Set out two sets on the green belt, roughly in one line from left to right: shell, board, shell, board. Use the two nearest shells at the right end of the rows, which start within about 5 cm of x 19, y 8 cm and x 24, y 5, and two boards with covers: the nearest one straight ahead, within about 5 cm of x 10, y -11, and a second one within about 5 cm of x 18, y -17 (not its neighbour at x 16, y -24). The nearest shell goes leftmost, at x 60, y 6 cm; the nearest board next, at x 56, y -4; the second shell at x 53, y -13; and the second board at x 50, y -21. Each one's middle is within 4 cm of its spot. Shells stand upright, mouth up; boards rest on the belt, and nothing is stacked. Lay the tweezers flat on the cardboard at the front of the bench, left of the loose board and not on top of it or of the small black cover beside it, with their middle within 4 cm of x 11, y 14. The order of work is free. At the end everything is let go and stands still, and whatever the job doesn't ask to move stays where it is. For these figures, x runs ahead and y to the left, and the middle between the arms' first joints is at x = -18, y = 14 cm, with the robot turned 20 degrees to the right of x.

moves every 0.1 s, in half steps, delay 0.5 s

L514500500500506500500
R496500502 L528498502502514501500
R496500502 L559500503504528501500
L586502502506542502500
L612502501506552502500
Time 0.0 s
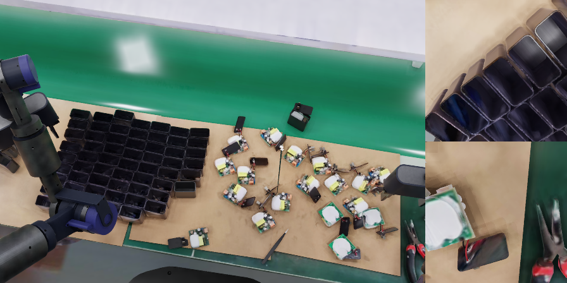C565 R623780336499600503599501485090e624766276 L388767370498600503584500555090e417756322

L625502500507556500500
L633502496510558500500
L632504490510554500500e518510454
L631504485510550500500e507512459
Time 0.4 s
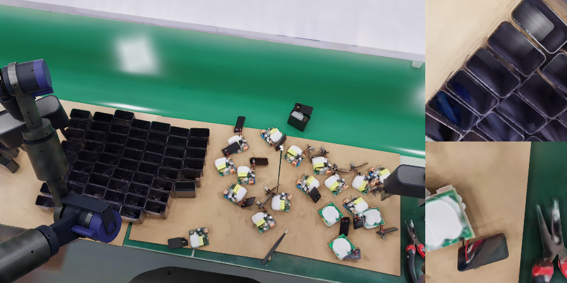C565 R623780336499600503599501485090e624766276 L397767370497600505591501541090e421757319

L626504481510548500500
L628504475510544497500
L624504470510540497500e486512482
L623504465510536497500
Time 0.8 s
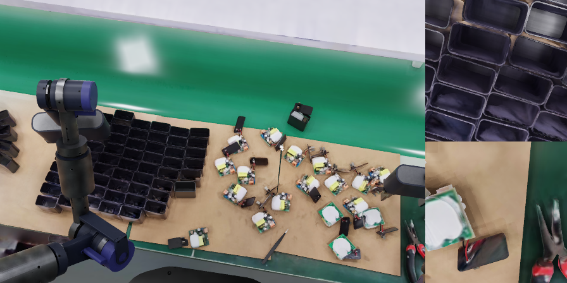C565 R623780336499600503599501485090e624766276 L424768370500599513600500501090e430758308

L620504462511532495500
L619506457511530495500e491506489
L617506453511526495500e492504494
L615506449510522493500
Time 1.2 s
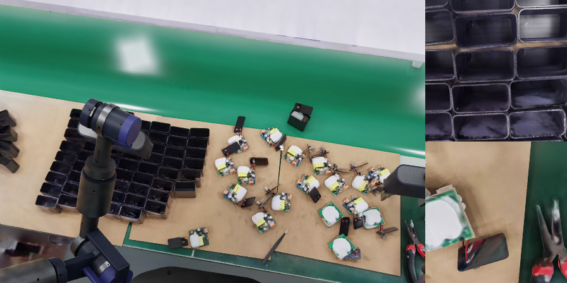C565 R623780336499600503599501485090e624766276 L451769365507598519595500467090e431760300

L614506446510520493500
L613506445509518494500e501496508
L613506448510518493500e503492517
L614506446509520491500
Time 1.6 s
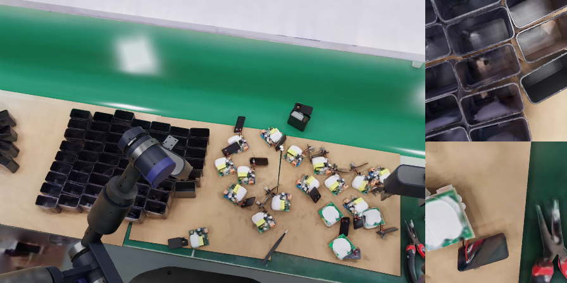C565 R623780336499600503599501485090e624766276 L478770356515596525584500446090e429762297

L611504447509520491500
L601502454509516491500e514482529
L589502460507514493500e513478536
L559502476505512496500
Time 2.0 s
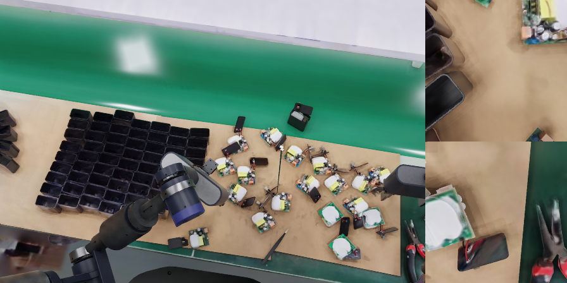C565 R623780336499600503599501485090e624766276 L503773344524593528576500435090e430762295

L535500485504506498500
L515498496e502488526
L504496501e498490528
L499496504
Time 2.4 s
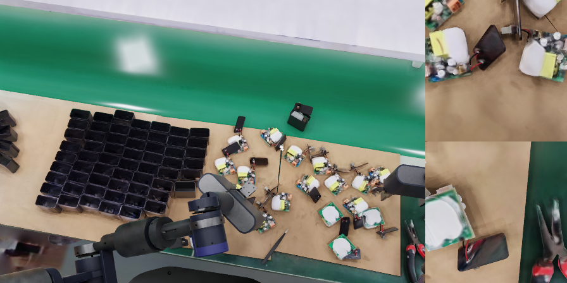C565 R623780336499600503599501485090e624766276 L526774332534589530567499425090e433759297

L500498503
L499498504
L499496504
hold
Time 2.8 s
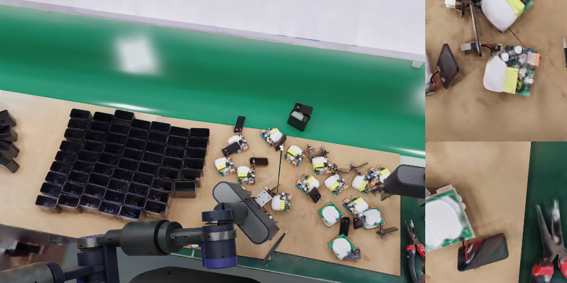C565 R623780336499600503599501485090e624766276 L532775329537588530564500423090e434757301

hold
hold
hold
L502502501500508500500
L502504501500518500500
